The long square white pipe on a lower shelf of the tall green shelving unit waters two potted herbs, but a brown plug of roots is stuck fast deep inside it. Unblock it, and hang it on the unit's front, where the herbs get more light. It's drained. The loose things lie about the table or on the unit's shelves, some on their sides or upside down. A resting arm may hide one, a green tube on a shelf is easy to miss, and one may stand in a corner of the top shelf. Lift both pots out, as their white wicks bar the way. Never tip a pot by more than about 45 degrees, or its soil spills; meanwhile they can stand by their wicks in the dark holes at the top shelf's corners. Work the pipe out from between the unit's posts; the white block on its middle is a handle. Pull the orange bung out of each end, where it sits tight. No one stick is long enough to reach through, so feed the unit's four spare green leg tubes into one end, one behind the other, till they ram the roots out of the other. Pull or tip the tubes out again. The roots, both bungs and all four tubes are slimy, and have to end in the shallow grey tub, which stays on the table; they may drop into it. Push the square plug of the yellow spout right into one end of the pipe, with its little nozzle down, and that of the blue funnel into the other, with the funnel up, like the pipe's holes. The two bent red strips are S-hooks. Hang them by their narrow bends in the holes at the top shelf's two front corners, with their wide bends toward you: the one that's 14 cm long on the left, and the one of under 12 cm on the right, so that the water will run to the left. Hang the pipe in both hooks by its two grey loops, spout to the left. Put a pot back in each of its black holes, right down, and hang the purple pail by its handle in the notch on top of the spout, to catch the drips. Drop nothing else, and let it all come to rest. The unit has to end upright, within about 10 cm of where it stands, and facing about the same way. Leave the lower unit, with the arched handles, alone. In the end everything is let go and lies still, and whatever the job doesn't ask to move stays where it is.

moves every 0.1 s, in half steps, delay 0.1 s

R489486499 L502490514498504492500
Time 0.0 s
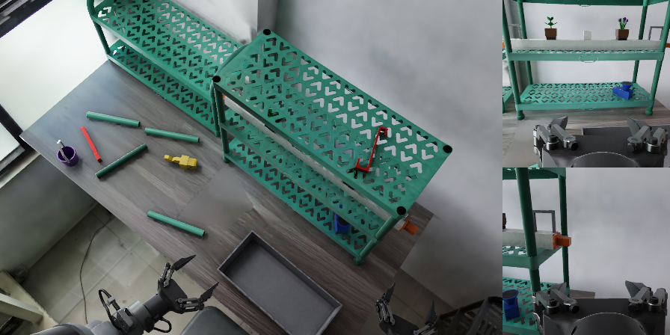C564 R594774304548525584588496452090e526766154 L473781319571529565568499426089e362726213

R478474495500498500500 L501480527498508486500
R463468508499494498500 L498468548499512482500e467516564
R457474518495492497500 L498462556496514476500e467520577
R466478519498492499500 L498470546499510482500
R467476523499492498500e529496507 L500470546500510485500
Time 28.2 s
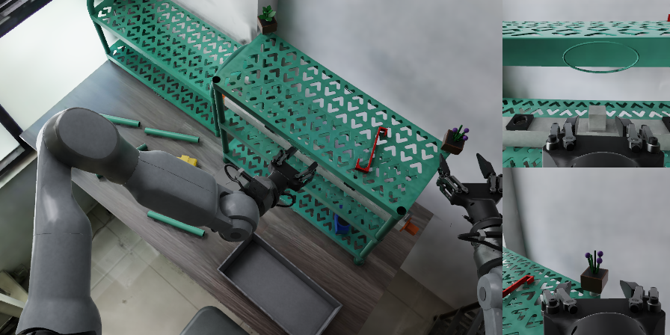C564 R606713361501528596600499500076e597698196 L536757385560535572577501436056e423673347

L506502509
L509504510
L509506512
L509506512
L506504507500500500460
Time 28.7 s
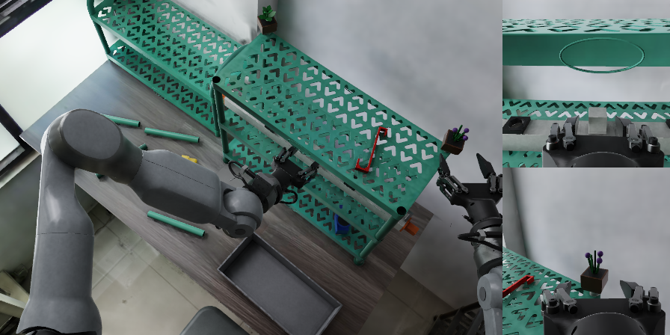C564 R606713361501528596600499500076e597698196 L538758387560535572577501436056e424675347

L502500501500500500460
L502500499500500500460
L500500500500500500475
L500500500500500500475
L500500500500500500475
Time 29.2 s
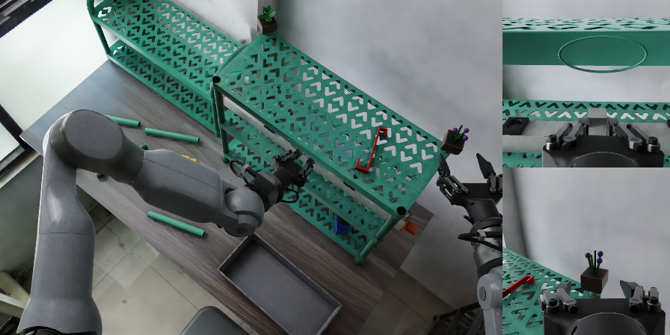C564 R606713361501528596600499500076e597698196 L538759388560535572577501436026e424675347

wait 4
R496504491500498500469 L500490500
R491506482500496500469 L500480500
R483512467498490501478 L515470486
R479516458498488499493 L533462475
R484514457499490498500 L555470457
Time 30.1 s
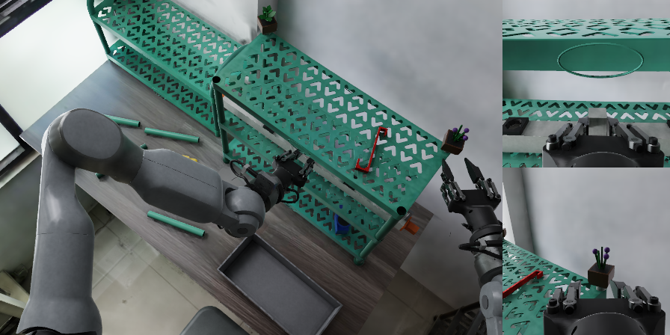C564 R603714357496528596600499505046e597698192 L539757387559536573577501437026e426674347

R485514460499490498500 L558482452
R489514468498492499500 L550490454
R486514464498492499500 L544490455499498498490
R479514458498490499500 L544490449501494498490
R488512470498494501500 L533490462
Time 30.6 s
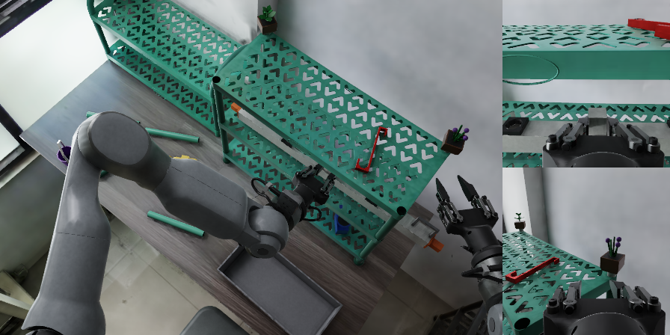C564 R598716347487529595599497514045e596698184 L550755375558536573578501438026e438674346

R490512470500492500500 L502492468499484498490e538514494
R479514460499488498500 L475492469499466498490e555516490
R481520453498490499500 L469494469499478498490
R482516455498490499500 L449492495501488498490
R488512470498492499500 L452492515502492499490
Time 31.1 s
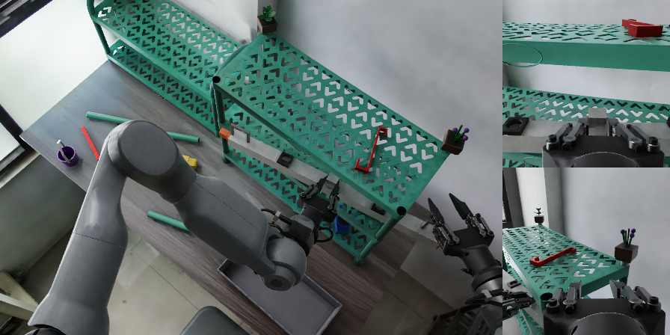C564 R594719338479529593597496523045e595697176 L546755367544536582588500452026e448676344

R491510475498494501500e495510483 L460492519
R487510474500492500500e495510481 L449490528
R486512471500492500500 L435492538
R492510479 L458492521
R492508479498496499500 L460490521
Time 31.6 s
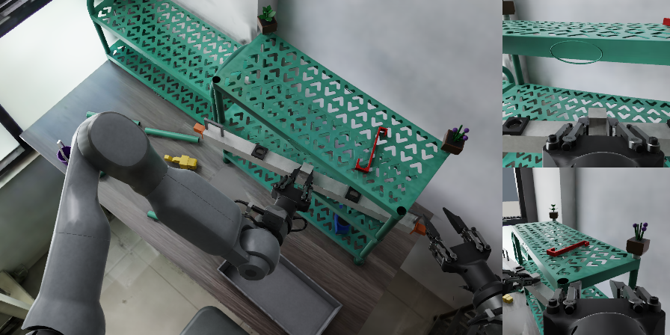C564 R591720332474530592596496529045e593698171 L533755373542536583589501455026e437674346

R485510473498492499500 L449490528e427506505
R486510471498492499500 L435492538e412508503
R492508479 L456494522
R490508478500494500500 L458492519
R484510471500492500500 L449488526
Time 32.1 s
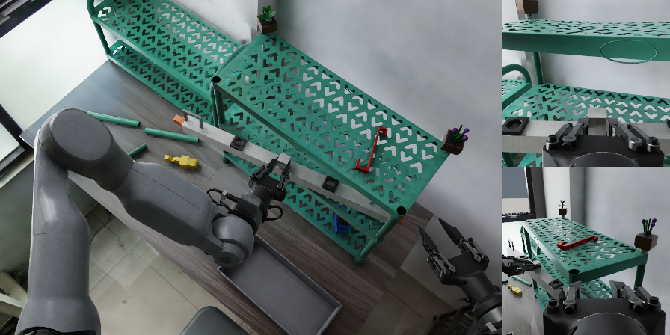C564 R588722326469531590594495534045e592697167 L519755380542536583589501454026e419675347

R487514468498492499500 L434492532
R491510480 L463492516
R489510476500494500500 L468486488501508498490e436508486
R480512464499490498500 L459482463501516498490e409510476
R488514470498494499500 L461492471500508500490
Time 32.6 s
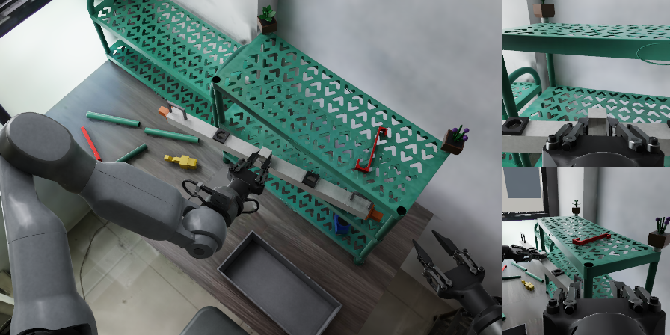C564 R584723319463531587591495541045e591697163 L507754382546535582587501451026e402676343

R488514476498494501500 L475488459500510500490
R480518472498490499500 L472480448501516498490
R483520474498490499500 L469488446499514498490
R473532491496486499500 L458496468498508494490
R460552506493482498500 L448498485497504490490
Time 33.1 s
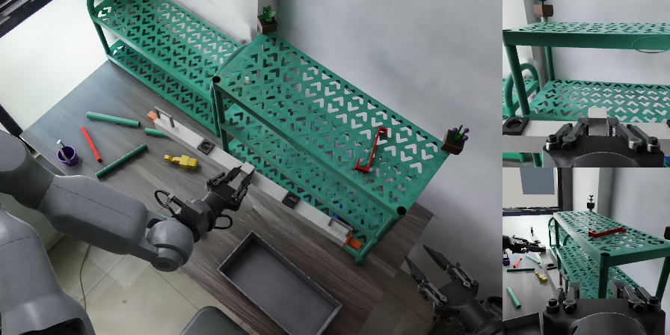C564 R580727313456533584587494548045e590697161 L497753371554535576582500442026e383679335

R456554514496482499500 L441504495496500493490
R455554516496480499500e514528546 L447506502496500491490e403556422
R455560518494480500500e514530552 L445508512495496489490
R452558523494480500500 L441514518493494489490
R463542518496486499500 L460506515496496493490
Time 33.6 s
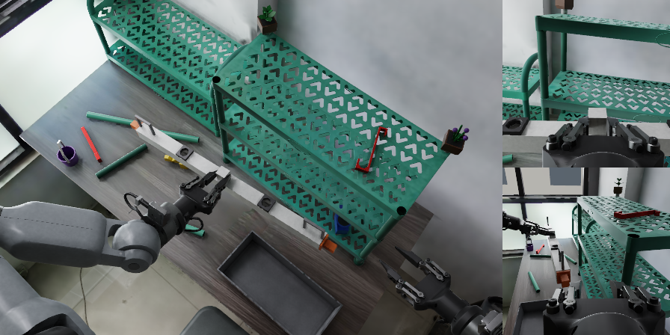C564 R569740316444538574578495562045e593701170 L482756371557535574581491442026e360690319

R463542518496486499500 L478522510498496492490
R459552517494480500500 L492538502499498490490
R452560521494478500500 L487562499496496493490
R465542517496486499500 L491544498
R463542516496486499500 L497546497497500497490e547472552
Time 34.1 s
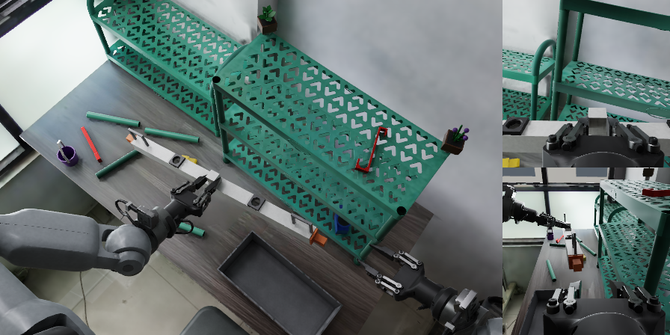C564 R561751320435541564569496573045e595705181 L477765372556533576582483446026e358692316

R463546516496484499500 L503552497496498493490
R461548517494484500500 L501556496495498497490
R466538513496488499500 L501544496e532512529
R474528511498490499500e496524532 L504530499499500496490e513522511
R479524508498490501500e495522528 L504520501
